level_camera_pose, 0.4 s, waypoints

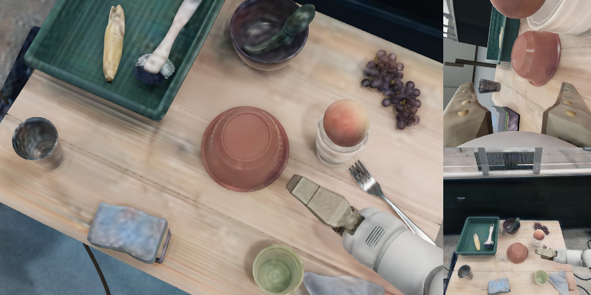R 135 978 250, -68 38 63, 45 89 -5, 115. Camera 1101, 0 95 32, 100 0 0
R534744313432538563545589495115

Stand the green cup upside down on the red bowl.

R534748297438530572565571526116
